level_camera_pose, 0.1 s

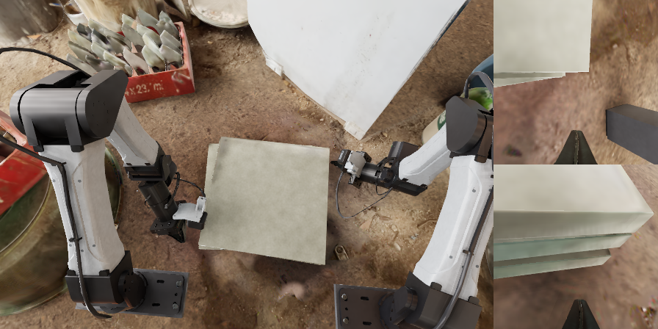R 255 749 312, -68 53 50, 39 -32 86, 0. L -199 707 82, 24 78 -58, -10 -58 -81, 0. Camera 776, -3 92 39, 100 3 0
R564687328432553550539468586000 L450677271524578442490442419000

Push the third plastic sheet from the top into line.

R564687330431552551539467586000
